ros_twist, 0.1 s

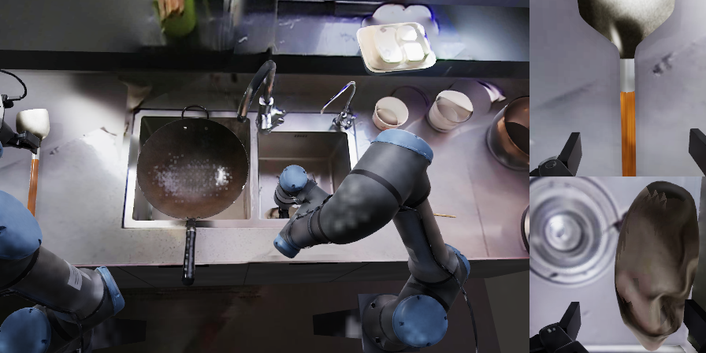R 398 -178 42, 0 0 -100, -100 0 0, 87. L 490 602 313, 1 0 -100, 9 -100 0, 88. Camera 0 0 1396, 36 -9 -93, -4 -100 8

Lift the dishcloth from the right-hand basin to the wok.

right_twist: {linear: {x: -0.003, y: -0.001, z: -0.010}, angular: {x: 0.01, y: 0.00, z: -0.03}}
right_gripper: {position: 0.087}
left_twist: {linear: {x: 0.000, y: 0.000, z: 0.000}, angular: {x: 0.00, y: 0.00, z: 0.00}}
left_gripper: {position: 0.088}
